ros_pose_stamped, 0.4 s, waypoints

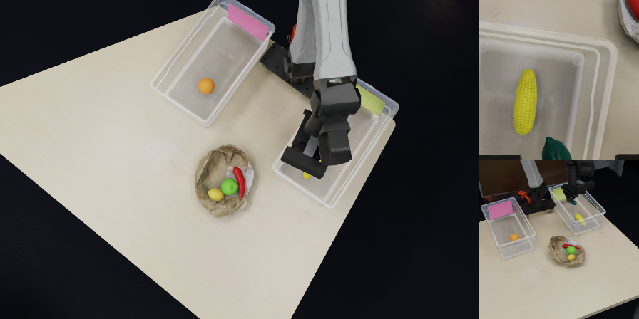R 135 131 146, 20 2 -98, 20 -98 2, 15. Camera 421 134 1092, -13 -10 -99, -61 79 0
pose: {position: {x: 0.1347, y: 0.1314, z: 0.1462}, orientation: {x: -0.990, y: -0.101, z: -0.099, w: 0.000}}
gripper: {position: 0.0150}

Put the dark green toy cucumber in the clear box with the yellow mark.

pose: {position: {x: 0.0695, y: 0.1832, z: 0.0975}, orientation: {x: -0.988, y: -0.065, z: -0.135, w: 0.031}}
gripper: {position: 0.0000}
